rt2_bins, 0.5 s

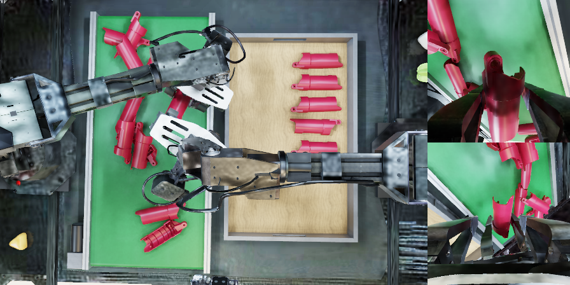R 64 82 189, 34 32 -89, 42 79 45, 58. L 128 90 127, -11 34 -93, -43 -86 -26, 34. Camera 10 -1 885, 3 3 -100, 2 -100 -3

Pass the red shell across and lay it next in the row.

0 130 128 127 127 128 128 23 124 127 129 128 126 129 255
